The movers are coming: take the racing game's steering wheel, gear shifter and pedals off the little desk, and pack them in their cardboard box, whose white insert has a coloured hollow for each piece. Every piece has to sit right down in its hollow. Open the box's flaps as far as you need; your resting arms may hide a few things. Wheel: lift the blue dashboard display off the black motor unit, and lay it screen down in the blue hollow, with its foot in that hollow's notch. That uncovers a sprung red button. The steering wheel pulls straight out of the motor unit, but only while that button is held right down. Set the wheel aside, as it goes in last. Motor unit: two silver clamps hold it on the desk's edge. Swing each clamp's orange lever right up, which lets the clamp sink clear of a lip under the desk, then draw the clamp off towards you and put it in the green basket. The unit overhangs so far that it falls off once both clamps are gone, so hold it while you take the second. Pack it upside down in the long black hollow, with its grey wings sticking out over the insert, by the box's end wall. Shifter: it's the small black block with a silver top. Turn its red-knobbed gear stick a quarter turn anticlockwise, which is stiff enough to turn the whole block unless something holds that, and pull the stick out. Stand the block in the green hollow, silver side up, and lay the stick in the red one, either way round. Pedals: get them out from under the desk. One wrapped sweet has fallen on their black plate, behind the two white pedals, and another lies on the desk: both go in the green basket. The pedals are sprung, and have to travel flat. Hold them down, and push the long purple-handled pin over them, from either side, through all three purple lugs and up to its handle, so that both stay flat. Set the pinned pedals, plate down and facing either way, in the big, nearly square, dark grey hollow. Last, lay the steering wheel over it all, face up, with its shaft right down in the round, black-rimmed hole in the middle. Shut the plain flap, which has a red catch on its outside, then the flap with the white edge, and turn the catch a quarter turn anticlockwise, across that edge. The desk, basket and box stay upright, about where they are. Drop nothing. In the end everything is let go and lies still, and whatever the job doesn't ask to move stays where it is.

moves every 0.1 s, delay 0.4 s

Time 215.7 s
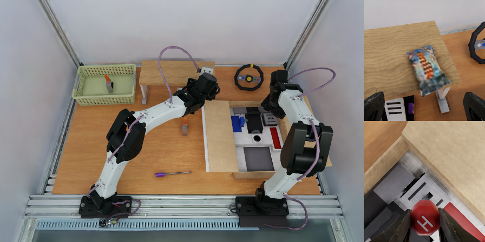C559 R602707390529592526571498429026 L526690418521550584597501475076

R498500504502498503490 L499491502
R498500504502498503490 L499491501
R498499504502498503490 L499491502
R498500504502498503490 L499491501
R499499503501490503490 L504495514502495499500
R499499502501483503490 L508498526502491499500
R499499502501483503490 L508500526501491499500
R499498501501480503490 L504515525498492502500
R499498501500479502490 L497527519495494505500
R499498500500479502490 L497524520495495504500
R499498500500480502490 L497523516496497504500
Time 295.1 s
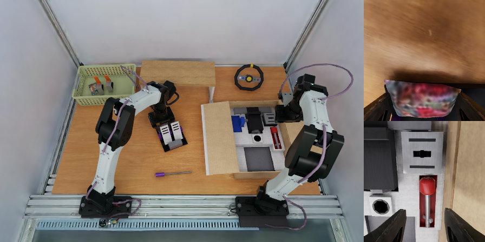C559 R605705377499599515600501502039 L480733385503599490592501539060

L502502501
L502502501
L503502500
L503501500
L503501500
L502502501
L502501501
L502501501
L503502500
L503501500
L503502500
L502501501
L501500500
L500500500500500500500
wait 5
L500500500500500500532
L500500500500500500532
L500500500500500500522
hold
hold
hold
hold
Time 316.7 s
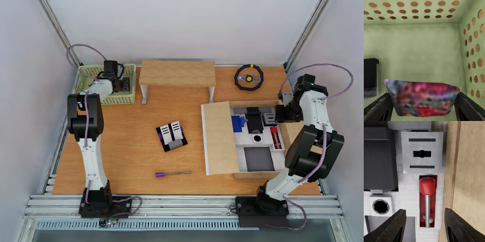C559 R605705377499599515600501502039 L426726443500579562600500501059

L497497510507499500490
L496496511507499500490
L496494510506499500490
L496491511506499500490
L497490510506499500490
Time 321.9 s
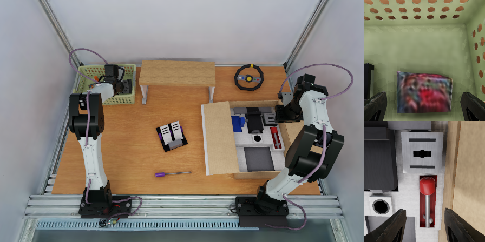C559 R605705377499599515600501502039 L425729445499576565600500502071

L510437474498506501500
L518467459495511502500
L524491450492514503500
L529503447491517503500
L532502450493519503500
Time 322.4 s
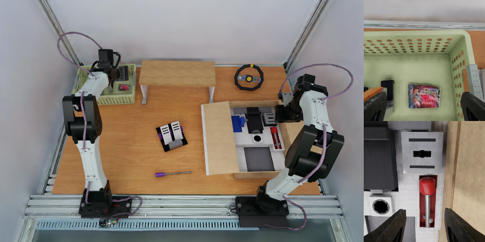C559 R605705377499599515600501502039 L425702447499572569600500501071

L535499451495520503500
L535496451496520503500
L534494452497520503500
L534495452497520503500
L533499451496520502500
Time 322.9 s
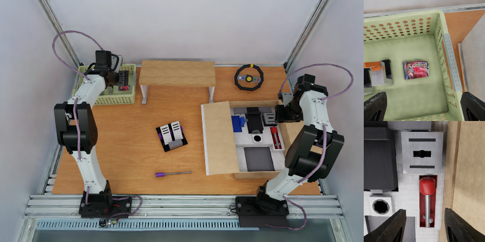C559 R605705377499599515600501502039 L432701430507577563599502486071

L533502450495520502500
L533504449494520503500
L533505448494520503460
L532506447494520503460
L531507447494520503473
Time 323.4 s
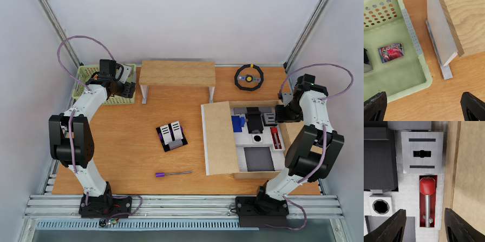C559 R605705377499599515600501502039 L442699415517579559594505465071

L529508447494520503500
L529510447494520503500
L529511447493520503500
L529512447493519503500
L528513447493519503500
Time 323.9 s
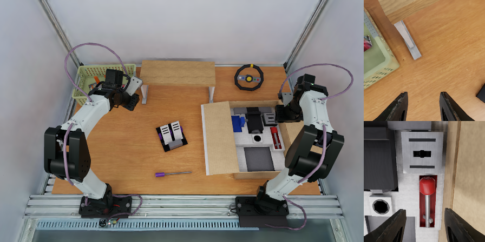C559 R605705377499599515600501502039 L453700399526581552584508446032

L527515445493519503500
L526515445493519503500
L526516446493518503500
L525516447493518503500
L524517447492518503500
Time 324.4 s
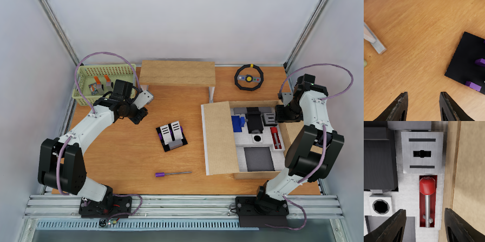C559 R605705377499599515600501502039 L464703383533584543570508429032

L523518447492518503500
L522518447492517504500
L521519446493517504500
L520520447493517504500
L518520448493516504500
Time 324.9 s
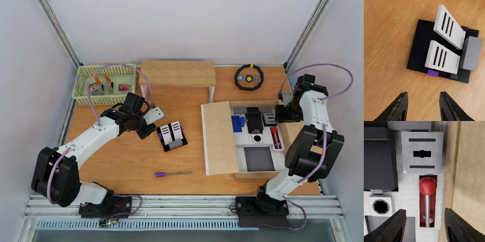C559 R605705377499599515600501502039 L474706368539586532553508416032

L518520450494516504500
L519520451494516504500
L517518455495514504500
L512513468496510503500
L509513473496507503500
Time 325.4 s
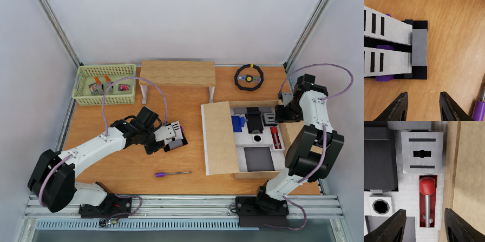C559 R605705377499599515600501502039 L484712350542589519533505406032

L506513477496505503500
L505516476496505504500
L504516477496505505500
L502516481496504505500
L500514484496502504500
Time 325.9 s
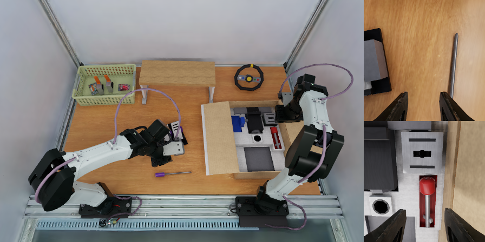C559 R605705377499599515600501502039 L491715339543590510517503402032

L499513485497502504500
L499513485497502504500
L499513485497502504500
L498513486496502505500
L496513489497501505500
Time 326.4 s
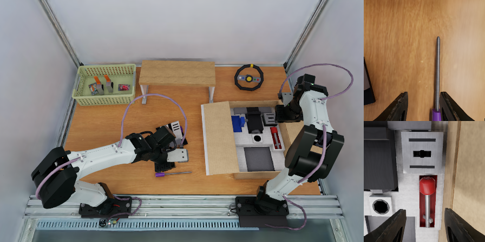C559 R605705377499599515600501502039 L494717334543590506510502401032

L495511491497500505500
L494509492497499504500
L494509493497499504500
L494509493497499504500
L494509493497499504500
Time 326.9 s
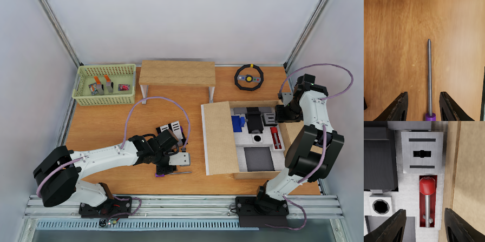C559 R605705377499599515600501502039 L496718331542591504507502400032

L494509493497499504500
L494509493497499504500
L494509493497499504500
L494509493497500504500
L494508493498500504500
L494507495498500503500
L495505496
L495505496
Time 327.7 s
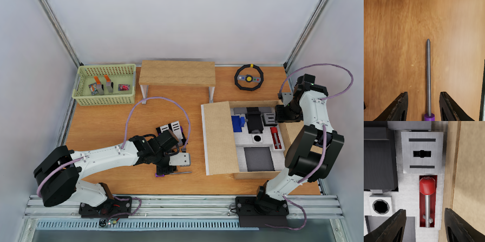C559 R605705377499599515600501502039 L496719331542591504508501400032

L495504497
L495504497
L495504497
L495504497
L495504497
L495504497
L495504497
L496503497
L497502498
L497502498
L497502498
L497502498
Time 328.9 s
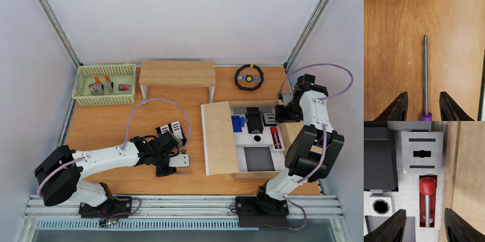C559 R605705377499599515600501502039 L495720330540591503507500400032

L498501498
L498501498
L498501498
L498501499
L498501499
L498501499
L498501498
L498501498
L499500498
L498501499
L499511499500499501500
L499520499500498501500
L500520500
L504518502
L509512505502499496500
L509512505503499496500
L508509504502499497500
L508506505503500497500
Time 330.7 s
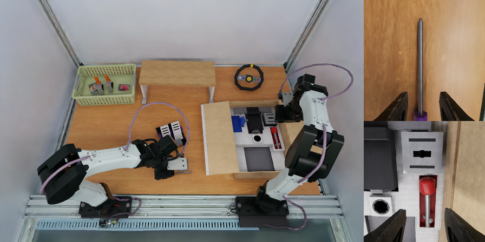C559 R605705377499599515600501502039 L492727328536593501509497400032

L508504505503500496500
L507506504502500497500
L506508503502500498500
L506508503
L506506503502500497500
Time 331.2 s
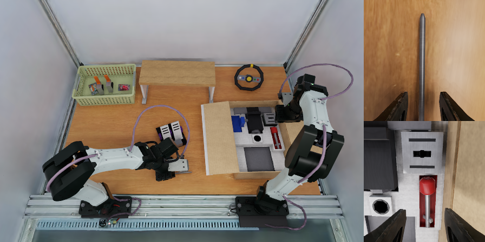C559 R605705377499599515600501502039 L493731329537593502510498401032

L506502503502500497500
L506500503502500497500
L504500502
L504500502
L503500501
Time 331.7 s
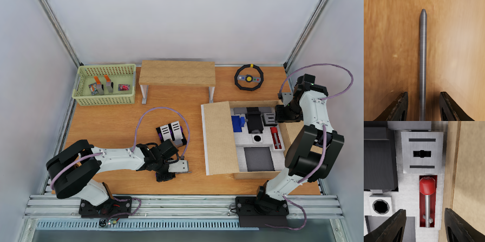C559 R605705377499599515600501502039 L493734329538592502510498401032

L503500501
L503500501
L503500501
L503500501
L503500501
L502500501
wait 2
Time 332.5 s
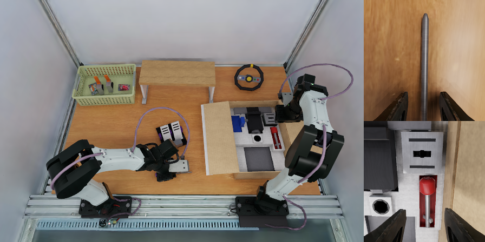C559 R605705377499599515600501502039 L494734329539592503511499401032

hold
hold
L500500500500500501468
L500500500500500501468
L500500500500500501482
L499500499500500501495
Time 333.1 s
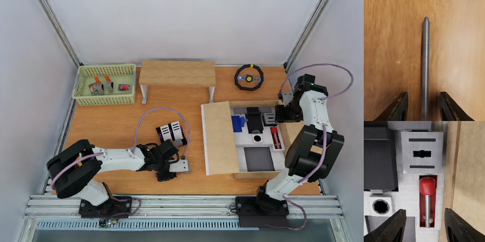C559 R605705377499599515600501502039 L494734329540592503510499401032

L499500499500500501495
L499500499500500501495
hold
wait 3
R485501500500498499505 L499492499
R470501500500497499505 L499483499
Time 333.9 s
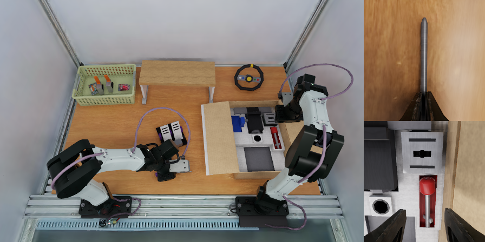C559 R605705377499599515600501502039 L495734330540592504511500401006

R457501500501496499500 L499475499
R463499499502497499500 L500475501
R465497500503499498500 L499473506503499498495
R466498501503500498500 L494476509505498498495
R459500502503499497500 L489476512507497498495
R466500501503500498500 L492479512507498498495
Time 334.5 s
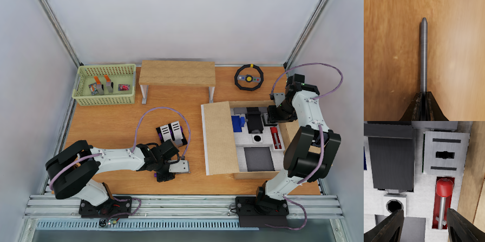C559 R594706377497599514600502509043 L493732328537593503510499401006

R468499501503501498500 L485484516510496499495
R468499501504501498500 L477491519512495500495
R460499502504500497500 L470493522515494501495
R466500501503500498500 L474495519513495501495
R468499502504501498500 L476494521514495501495
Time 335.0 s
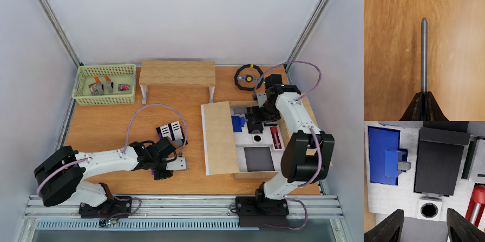C559 R580706377497599515599501513043 L491726330537592509513504401006

R468499503504501498500 L475494522515495501495
R461500503504500498500 L470495525517494502495
R466500503504500499500 L478493522515496500495
R467501506504501499500 L479491524516496500495
R466501508504501499500 L478492525517496500495
